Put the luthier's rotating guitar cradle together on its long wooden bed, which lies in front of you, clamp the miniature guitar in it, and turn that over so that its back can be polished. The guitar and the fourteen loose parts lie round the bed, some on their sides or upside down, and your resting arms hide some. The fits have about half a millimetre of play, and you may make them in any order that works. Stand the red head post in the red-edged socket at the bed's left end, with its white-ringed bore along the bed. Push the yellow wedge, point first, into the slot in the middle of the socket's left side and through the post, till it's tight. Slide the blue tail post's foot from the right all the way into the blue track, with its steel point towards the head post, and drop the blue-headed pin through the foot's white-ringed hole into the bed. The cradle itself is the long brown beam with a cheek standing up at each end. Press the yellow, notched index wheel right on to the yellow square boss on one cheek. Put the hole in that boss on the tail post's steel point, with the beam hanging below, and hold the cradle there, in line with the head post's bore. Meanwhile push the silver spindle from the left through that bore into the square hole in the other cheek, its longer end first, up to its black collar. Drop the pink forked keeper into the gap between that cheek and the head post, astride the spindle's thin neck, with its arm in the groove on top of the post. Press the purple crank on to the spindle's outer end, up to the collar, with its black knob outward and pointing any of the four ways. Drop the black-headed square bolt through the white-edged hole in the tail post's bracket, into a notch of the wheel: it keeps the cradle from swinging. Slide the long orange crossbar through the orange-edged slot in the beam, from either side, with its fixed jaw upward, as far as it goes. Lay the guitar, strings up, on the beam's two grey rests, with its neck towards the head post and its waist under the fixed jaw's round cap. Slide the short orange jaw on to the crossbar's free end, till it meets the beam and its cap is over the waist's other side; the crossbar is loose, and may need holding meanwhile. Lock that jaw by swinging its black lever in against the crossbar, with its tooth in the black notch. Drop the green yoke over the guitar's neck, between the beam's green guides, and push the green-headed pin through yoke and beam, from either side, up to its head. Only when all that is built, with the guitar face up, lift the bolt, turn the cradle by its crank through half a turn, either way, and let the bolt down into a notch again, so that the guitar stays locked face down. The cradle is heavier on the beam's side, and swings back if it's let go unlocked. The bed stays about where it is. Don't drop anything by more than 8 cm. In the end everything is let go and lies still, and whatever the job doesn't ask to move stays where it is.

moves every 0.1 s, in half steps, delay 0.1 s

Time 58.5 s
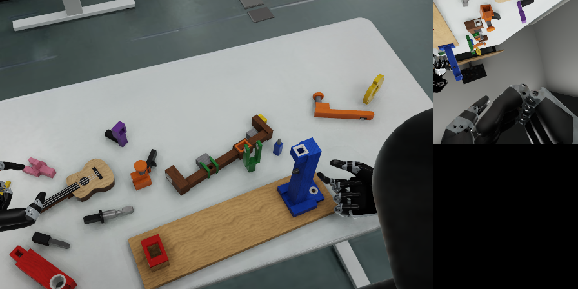C554 R551688374424469557465594505038e642640318 L423660351569515571435472570051e417609246

R506496527533482494500e481494527
R507498530532482493500e480492529
R508494534534482492500
R507496532533482494500
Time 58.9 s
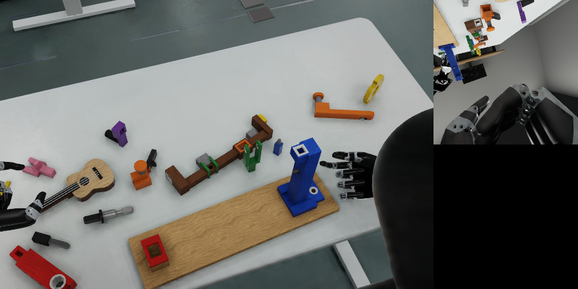C554 R553687380416462538469592524038e639639322 L423660351569515571435472570051e417609246

R506500527532482493500
R504500527530484491500
R501500523531484489500
R500502521531482489500
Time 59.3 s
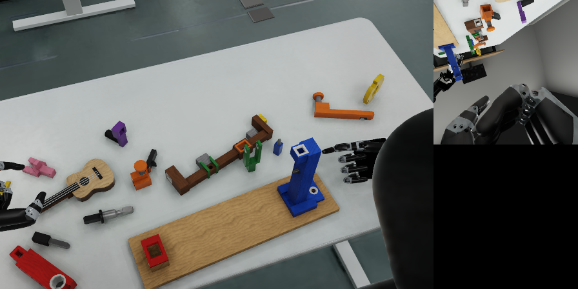C554 R555687385410461517470586541038e634640327 L423660351569515571435472570051e417609246

R496504518531482487500
R493506515531484487500
R491506508530486484500
R489510503529486482500
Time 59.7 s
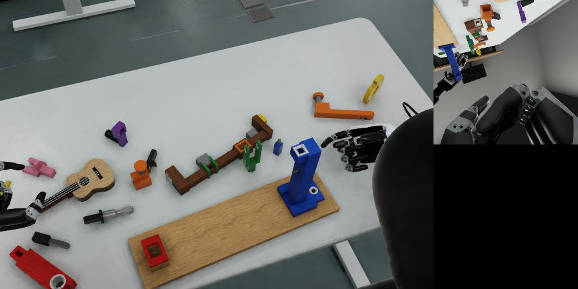C554 R554688388405469497473578557038e630640330 L423660351569515571435472570051e417609246

R487508502531486483500
R486508504531486483500
R486506506528484484500
R485504508530484484500
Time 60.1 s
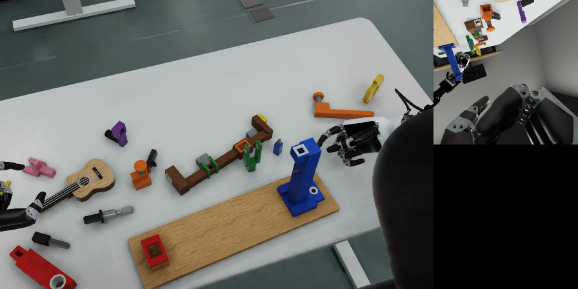C554 R552690389403485481476567570038e629638332 L423660351569515571435472570051e417609246

R480504510530482486500
R480502510530482486500
R479500512530482486500
R479498512530480486500
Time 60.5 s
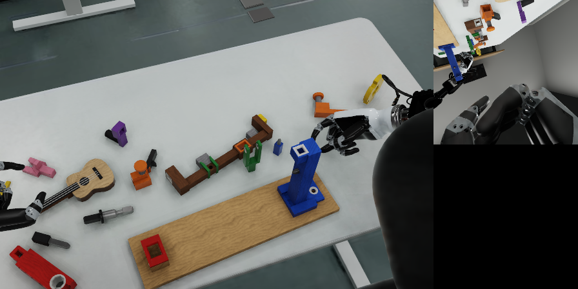C554 R549691391406502467473553580038e625636335 L423660351569515571435472570051e417609246

R478498516529480488500
R477498518529480488500
R478498516529480488500
R478498516529478488500
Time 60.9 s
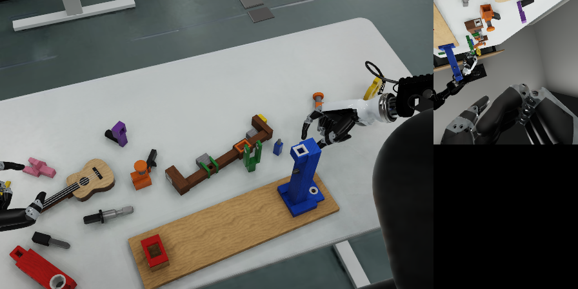C554 R545691394413519455464538585038e621634338 L423660351569515571435472570051e417609246

R480500517530478486500
R480500517530480486500
R480500517529478488500
R480502517527478488500
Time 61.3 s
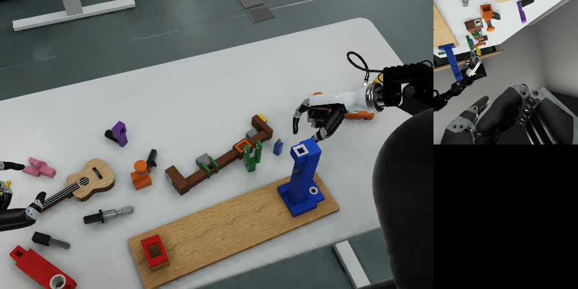C554 R541691397424538448454524585038e615632341 L423660351569515571435472570051e417609246

R480502517528478486500
R481502515528478486500
R482504515528478486500
R482506515528478486500
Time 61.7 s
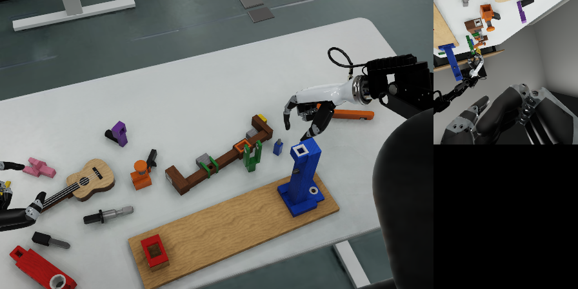C554 R538692400438556446442513580038e609629343 L423660351569515571435472570051e417609246

R483506514527478488500
R483506514527476488500
R486510512527478488500
R484508510525480489500
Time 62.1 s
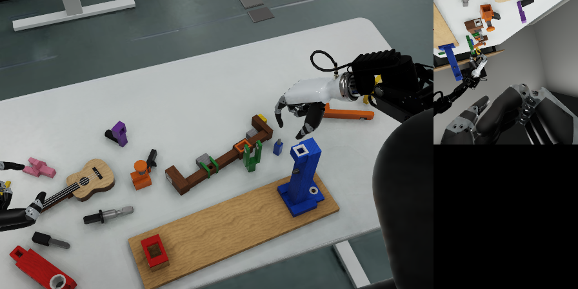C554 R535694403455574451429503570038e603628345 L423660351569515571435472570051e417609246

R490508505517486493500
R492508504516488497500
R497514501516488497500
R496516499516488497500
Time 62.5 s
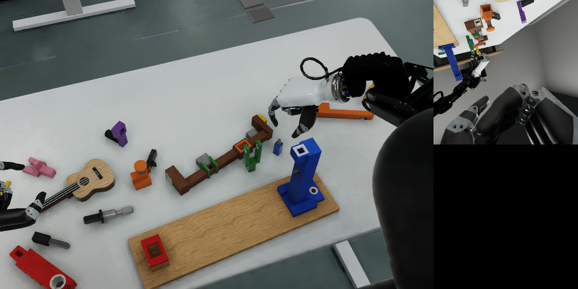C554 R534695404462581456423498564038e601628345 L423660351569515571435472570051e417609246

R498514499514490496500
R500508500507494498500
R502504501
hold
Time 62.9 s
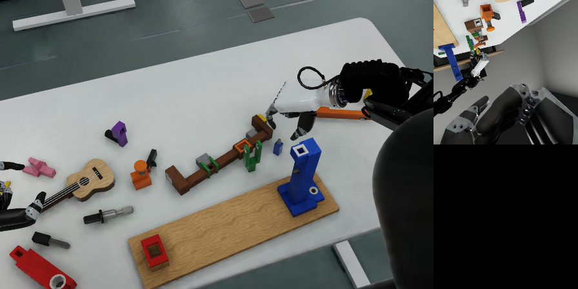C554 R533697404465585460419495559038e601628345 L423660351569515571435472570051e417609246

hold
hold
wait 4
R499506497500500500490
R497512497500500500490
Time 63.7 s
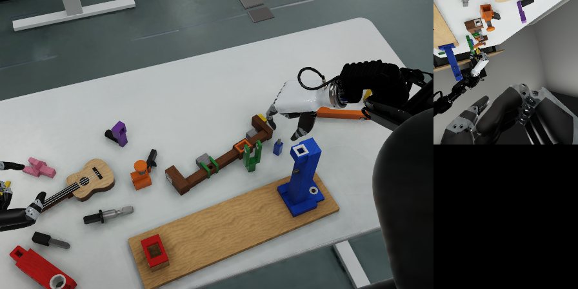C554 R533697404466585460419495559038e601628345 L423660351569515571435472570051e417609246

R495514494
R495514494
R495514494
R495514494
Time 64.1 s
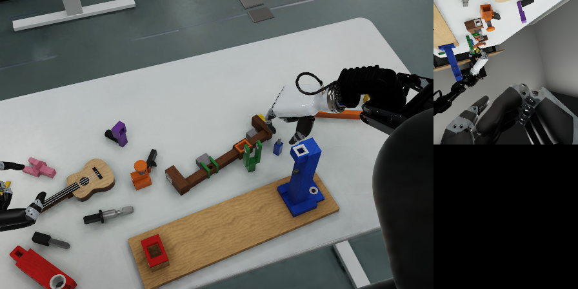C554 R532700402466585460419495559034e600630345 L423660351569515571435472570051e417609246

R495514496
R495514496
R495514494
R495514494
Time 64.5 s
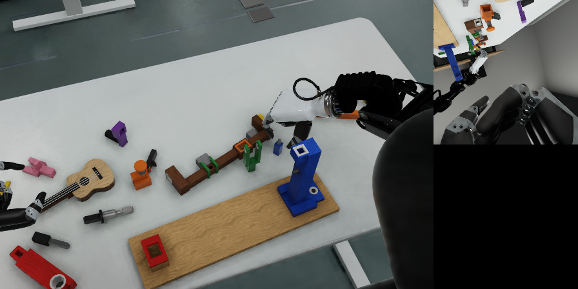C554 R531703402466585460419495559034e599631344 L423660351569515571435472570051e417609246

R495514496
R495514496
R497508497
hold
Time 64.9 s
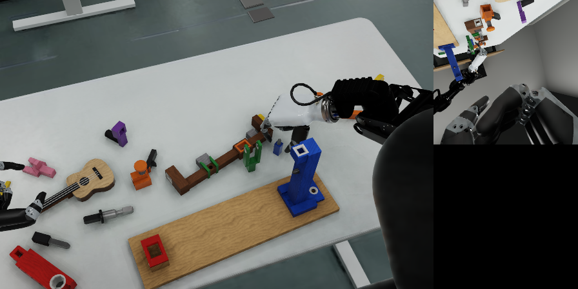C554 R531705401466585460419495559034e598633344 L423660351569515571435472570051e417609246

hold
hold
R502500501498500499469
R500500500498500499469
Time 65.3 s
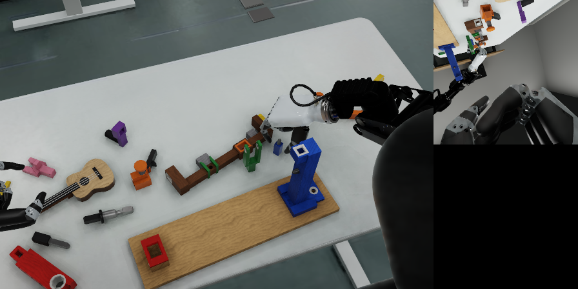C554 R531705401466585460419495559023e598633344 L423660351569515571435472570051e417609246

R498500499500500500491
R500500500500500500491
R501500498500500500491
hold
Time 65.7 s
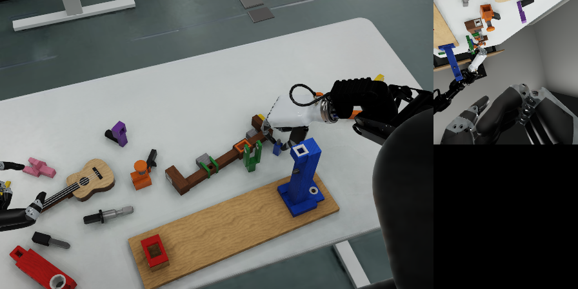C554 R530705401466585460419495559013e598633344 L423660351569515571435472570051e417609246

hold
hold
hold
R501476498
R500452494
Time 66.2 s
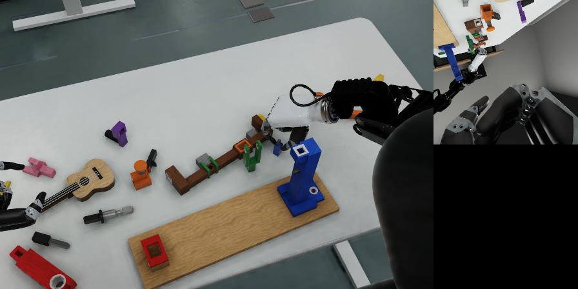C554 R530704400466585460419496559013e600631344 L423660351569515571435472570051e417609246

R498422487500504500491
R494408479
R483400469504504501491
R474402462504506499491
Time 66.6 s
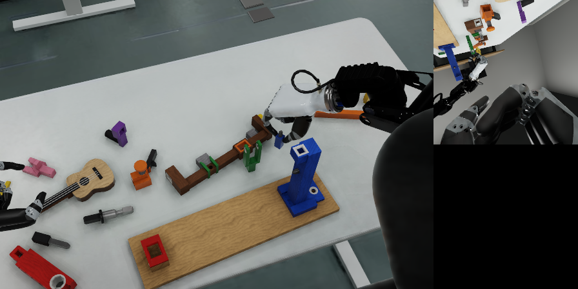C554 R529688396465585461421496561013e607622345 L423660351569515571435472570051e417609246

R463426457503504497491
R454448460506504495491
R453464458504502493491
R446484451504500495491
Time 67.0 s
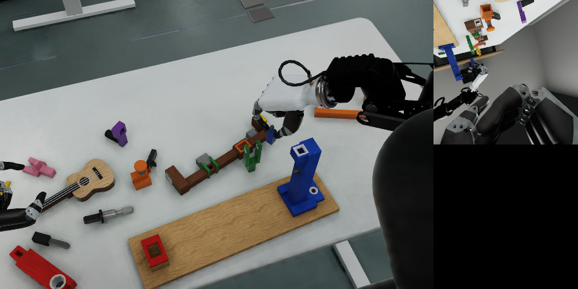C554 R522678388466587464424497565013e609615345 L423660351569515571435472570051e417609246

R442502450506500495491
R443510448
R449514444
R454522441501500503491
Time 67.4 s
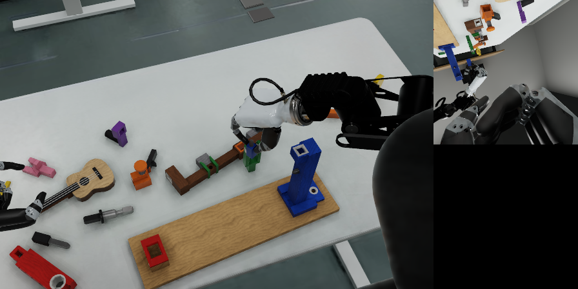C554 R511678378469589467424498565013e602616346 L423660351569515571435472570051e417609246

R456526440
R463538444498500506491
R468546450498500508491
R475550454496500505491
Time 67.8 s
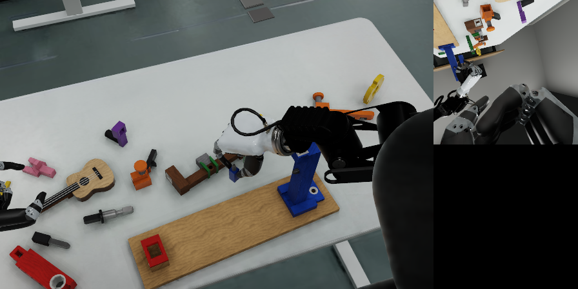C554 R504684369465588468425495566013e598620346 L423660351569515571435472570051e417609246

R483530469
R487528481497500503491
R489530488
R494534487497502501491
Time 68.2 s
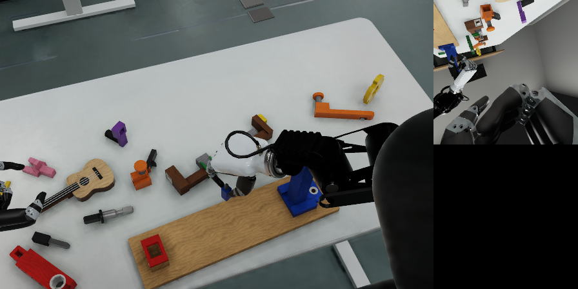C554 R501691364463587466426494567013e595626346 L423660351569515571435472570051e417609246

R493526489
R494520492
R495516494497500501491
R495514494
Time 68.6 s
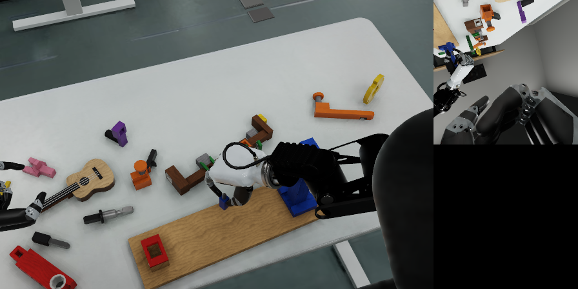C554 R500696363462586465426495567013e594629345 L423660351569515571435472570051e417609246

R495514494
R495514494499502502491
R495514494
R497508497
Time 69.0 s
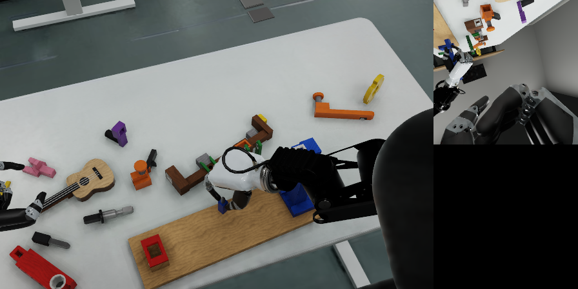C554 R500699362461585465427495568013e593631344 L423660351569515571435472570051e417609246

hold
hold
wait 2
R498504499502500501491
R500512500504500499491
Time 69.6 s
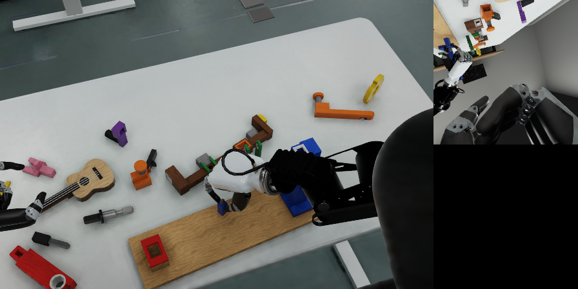C554 R499700362461585466427494568013e593632344 L423660351569515571435472570051e417609246

R503514499504500499491
R501510498
R501510498
R500506500
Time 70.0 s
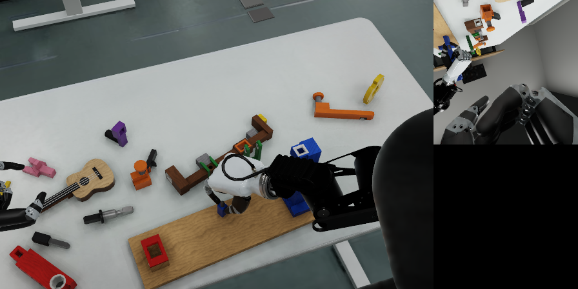C554 R499702362461586468427493568013e592633344 L423660351569515571435472570051e417609246

hold
hold
hold
R500500500500500500525 L500500500500500500477
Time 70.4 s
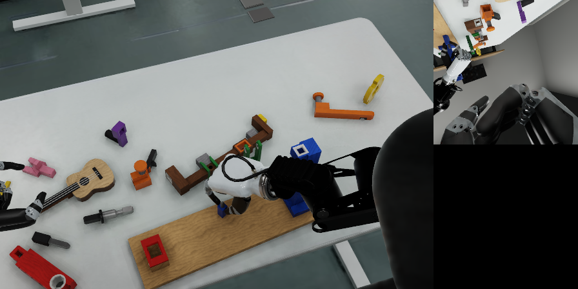C554 R499702362461586468427493568013e592633344 L423660351569515571435472570051e417609246

R500500500500500500525 L500500500500500500477
R500500500500500500516 L500500500500500500491
R500500500500500500505
hold
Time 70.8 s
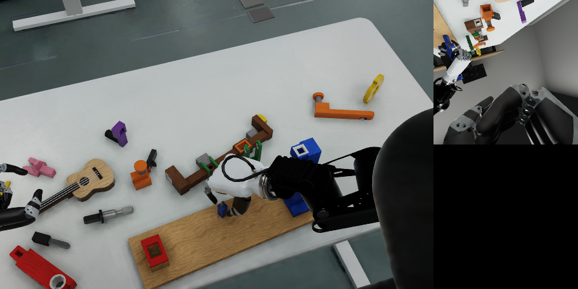C554 R499702362461586468427493568028e592633344 L423660351569515571435472570032e417609246

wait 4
R501488503500502500500 L508504502499506504500
R500478506500504500500 L518506504498512508500
R501470509501506503500 L521506507497514510500
R503470509499506502500 L521506507497514510500
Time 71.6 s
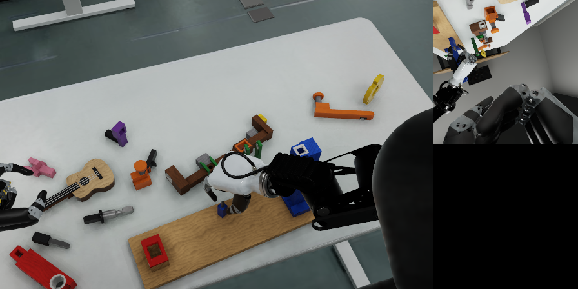C554 R499700362460586468428493569028e592632344 L426661351572519566440470574032e417609247

R502478507 L515504507498508506500
R501478509501502503500 L513502504501506504500
R501474509 L516502503500508506500
R503470511499502504500 L517502505498510506500
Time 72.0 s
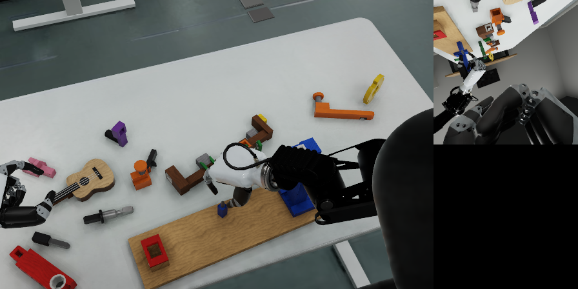C554 R500695363458585469430492571028e594630345 L429662352576523561446468578032e417609248

R501470511498502506500 L517502505498510506500
R503470511 L515502505498508506500
R501470511499500504500 L516502503498508506500
R501470511499500504500 L518500504499508504500e501510498
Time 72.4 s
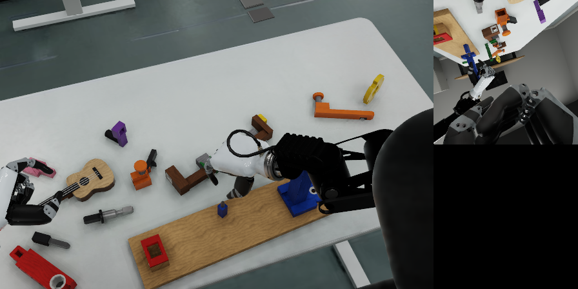C554 R499688366455583468431490572028e596627345 L432663353578529555454467582032e417610248

R502480507 L513500504499506502500e499512496
R504480508499502504500 L511516497495504503500
R506476508498502506500 L515512500497506503500
R508470513498502506500 L520504504499508504500
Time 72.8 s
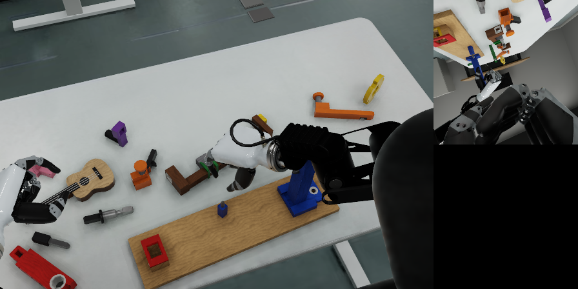C554 R500685367453582467432490572028e598625346 L435663353580531552458467584032e417611248

R506470513498502506500e516476503 L520504504500510506500
R507470511498502506500e514476502 L518504504500510506500
R507470511500500506500 L518504504499508504500
R508470513500500506500 L520502504499508504500
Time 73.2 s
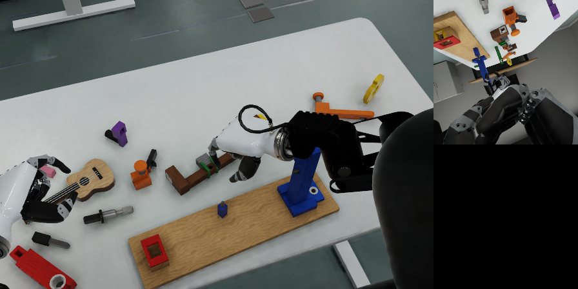C554 R501679369449579466433488573028e601622346 L439664353582535546465466587032e417611249

R507474511498502506500 L518502504499506504500
R512476510498504506500 L518504504499508504500
R516478509498502506500 L522506503498508506500
R518476510498504506500 L522506505498508506500
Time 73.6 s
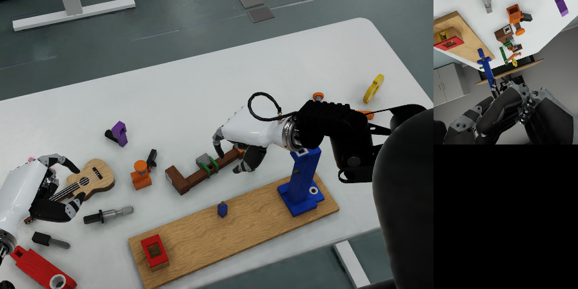C554 R503674370446577466434486574028e604621346 L441665354582538542470466589032e417612250

R520476510496504507500 L522504505499508504500
R518474510498504508500 L522506505499508504500
R519476512498504506500e525482495 L520508504498508506500
R520478510496504505500e523482495 L520506504498510506500
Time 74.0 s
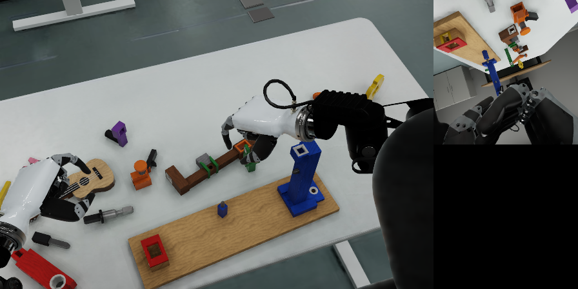C554 R506670372442573465436485576028e609619345 L446667354583542537477466591032e417612252

R517478512498504506500 L518504504499508504500
R517480505498504506500 L517506505501506504500
R520480502498506506500 L520508504500508506500
R523480505498508508500 L522508505498508506500
